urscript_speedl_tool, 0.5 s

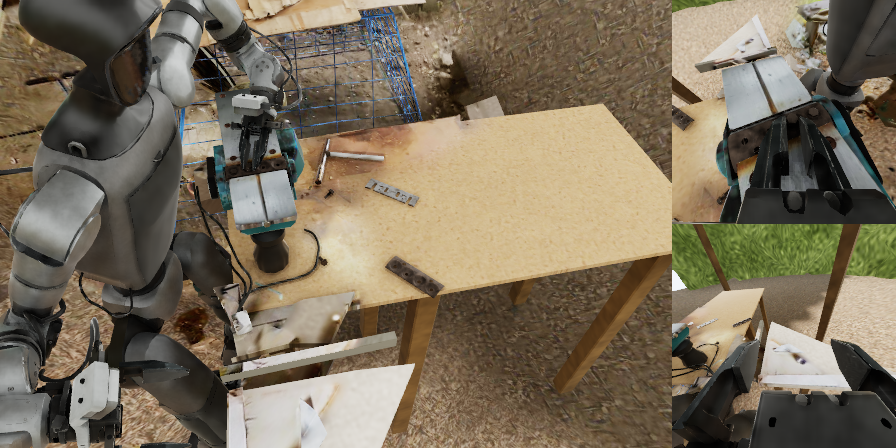R -184 622 243, 95 25 19, 18 5 -98, 80. L -160 696 711, -16 48 -86, -98 0 18, 13. Camera 849, -1 77 64, 100 1 0

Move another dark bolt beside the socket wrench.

speedl(in_tool([0.000, 0.000, 0.000, 0.00, 0.00, 0.00]), a=5) # right
rq_move(0) # right
speedl(in_tool([0.010, -0.003, -0.007, 0.00, -0.04, -0.01]), a=5) # left
rq_move(192) # left
